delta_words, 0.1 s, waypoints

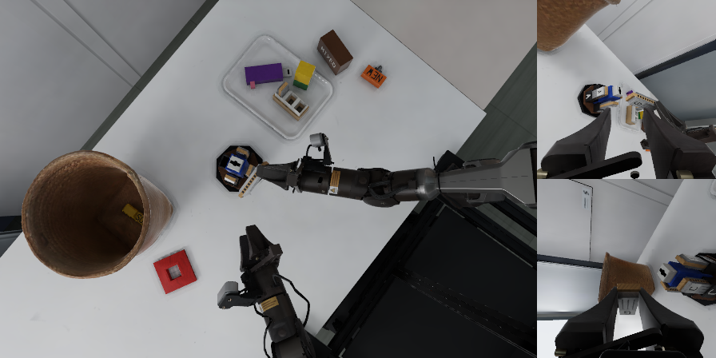R -4 713 69, -96 22 17, 25 95 17, 26. L -40 700 -61, -37 39 85, 35 -78 51, 42. Camera 938, 0 100 7, 100 0 0

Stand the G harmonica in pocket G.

R left 14 up 21 near 44 tipnear 14 cw 1 tipleft 11 close 26 L right 3 up 19 near 12 tipaway 13 ccw 5 tipright 9 open 1
